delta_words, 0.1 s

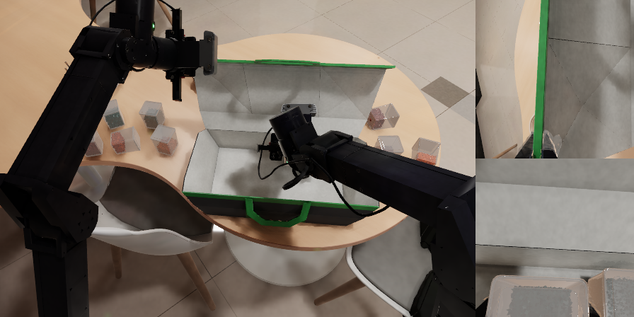R 113 617 464, 8 72 69, 99 -1 -11, 50. L -94 437 565, 57 59 57, -7 73 -68, 5. Camera 704, -3 82 57, 100 4 0

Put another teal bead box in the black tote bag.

R right 2 down 30 away 10 tipnear 1 close 15 L right 0 tipaway 0 close 5
